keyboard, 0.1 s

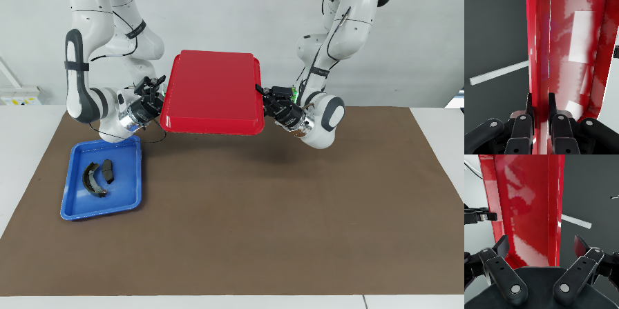R -143 493 596, 79 -61 -2, -61 -79 -1, 88. L 80 490 586, -77 -64 -1, -64 77 1, 15. Camera 861, 2 80 59, 100 -2 0

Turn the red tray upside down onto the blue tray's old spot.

R> x1 L> x15
